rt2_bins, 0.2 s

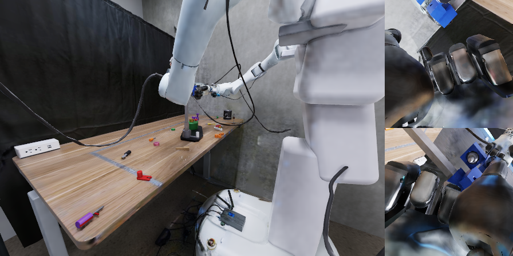R 471 80 298, -14 97 -21, -99 -14 1, 70, tips -31 -123 247, -31 -210 247, -5 -142 145, 21 -138 143, 37 -147 131. L 445 169 364, -6 -100 -2, 100 -6 -3, 40, tips -45 142 232, -45 192 230, -20 155 132, 0 156 130, 15 166 116. Camera 20 779 294, 52 -82 -26, -84 -54 0

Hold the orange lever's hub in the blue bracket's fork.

0 128 128 123 128 128 128 186 128 128 128 128 128 128 128 128 128 128 128 128 128 128 128 128 128 128 128 128 128 141 128 128 128 128 128 128 128 128 128 128 128 128 128 128 128
